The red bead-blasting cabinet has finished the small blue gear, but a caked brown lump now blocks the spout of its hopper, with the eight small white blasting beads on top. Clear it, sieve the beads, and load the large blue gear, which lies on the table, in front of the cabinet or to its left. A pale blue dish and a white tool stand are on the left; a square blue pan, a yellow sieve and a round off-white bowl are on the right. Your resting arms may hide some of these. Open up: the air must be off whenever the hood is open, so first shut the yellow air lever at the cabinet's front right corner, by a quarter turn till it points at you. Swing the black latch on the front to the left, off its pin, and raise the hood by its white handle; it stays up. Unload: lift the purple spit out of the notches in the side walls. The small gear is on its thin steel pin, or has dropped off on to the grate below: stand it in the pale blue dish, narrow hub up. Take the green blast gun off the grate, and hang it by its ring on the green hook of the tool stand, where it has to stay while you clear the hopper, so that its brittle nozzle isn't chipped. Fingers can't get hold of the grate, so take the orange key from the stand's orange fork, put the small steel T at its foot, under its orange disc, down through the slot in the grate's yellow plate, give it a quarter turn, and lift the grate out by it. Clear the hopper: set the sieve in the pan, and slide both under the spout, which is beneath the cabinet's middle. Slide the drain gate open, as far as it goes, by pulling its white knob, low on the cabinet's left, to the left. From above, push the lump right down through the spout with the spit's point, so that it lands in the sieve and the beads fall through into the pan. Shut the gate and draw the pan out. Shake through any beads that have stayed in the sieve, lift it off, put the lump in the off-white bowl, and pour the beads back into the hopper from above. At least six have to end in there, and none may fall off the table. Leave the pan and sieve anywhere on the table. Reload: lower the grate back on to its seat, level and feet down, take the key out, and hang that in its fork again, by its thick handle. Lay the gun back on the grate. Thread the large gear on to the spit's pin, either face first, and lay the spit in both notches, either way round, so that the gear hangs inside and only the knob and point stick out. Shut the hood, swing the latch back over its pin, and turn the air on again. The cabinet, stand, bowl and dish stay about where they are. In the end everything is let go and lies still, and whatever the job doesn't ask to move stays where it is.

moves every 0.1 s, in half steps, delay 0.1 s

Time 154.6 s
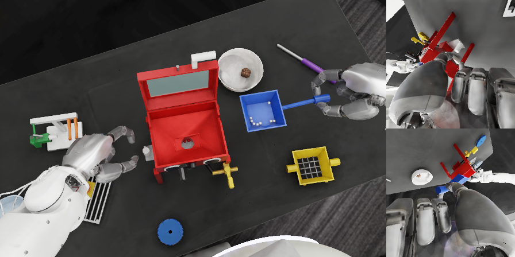C572 R562680331442581494507498400013e650624254 L464712311559578517474498597030e415634215

R454468483483504497490
R490494497
hold
hold
R490500497499498502490e497500505
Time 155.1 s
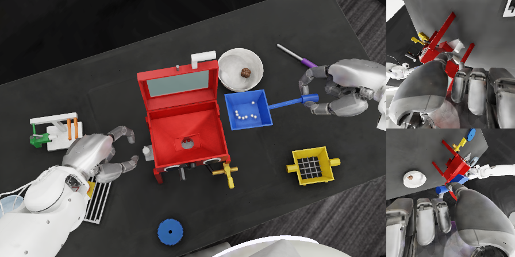C572 R556676329443581489506491401013e648624257 L464712311559578517474498597030e415634215

R465498489496494507490e492500518
R433498475490490513490e484498537
R408498463486488517490e473492551
R395498454484486516490e462484561
R396498447483486513490e453472565
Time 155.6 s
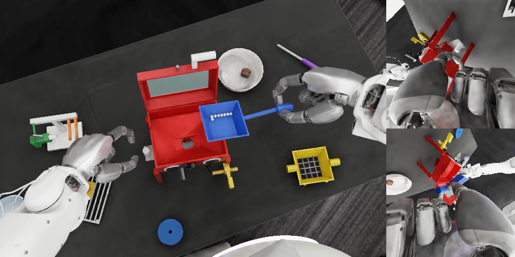C572 R537676321435572476516482403013e642621267 L464712311559578517474498597030e415634215

R406504446482488508490e447460564
R421510450483492502490e438446559
R443518458485498494490e434434550
R467524474491504488490e433428536
R489526491495508485490e436424523
